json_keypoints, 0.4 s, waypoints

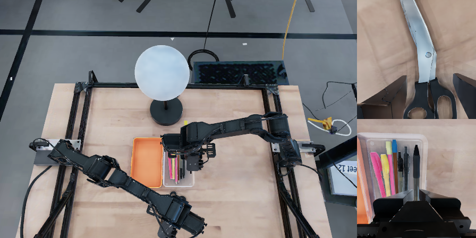R -2 -53 78, 0 0 -100, 3 -100 0, 10. L -223 15 33, 1 0 -100, 32 95 0, 45. Camera -295 6 1051, 42 -1 -91, 1 -100 1
{"right": {"points": [-2.8, -53.5, 197.5, -2.8, -38.6, 77.6, -2.0, -68.1, 77.5]}, "left": {"points": [-224.7, 15.1, 152.9, -212.9, 45.6, 32.9, -234.0, -16.0, 32.9]}}

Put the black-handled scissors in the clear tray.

{"right": {"points": [-15.3, -42.6, 198.0, -14.9, -31.4, 78.2, -15.0, -51.4, 77.9]}, "left": {"points": [-223.6, 14.3, 153.4, -211.7, 44.6, 33.3, -232.7, -17.4, 33.5]}}
